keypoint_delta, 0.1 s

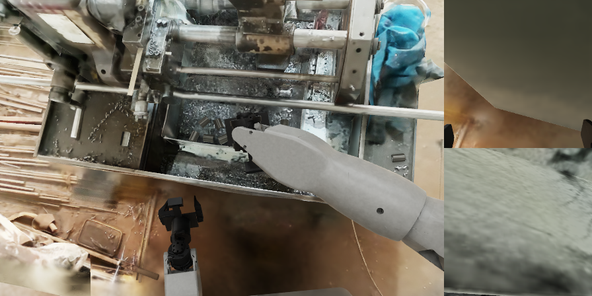R -102 836 232, -10 95 30, -99 -7 -14, 20. L -361 1085 60, -21 61 76, 98 16 13, 89. Base. Camera 882, -20 96 21, 98 20 0

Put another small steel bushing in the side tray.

R496490490489500495512502498 L500500500496499499504501501
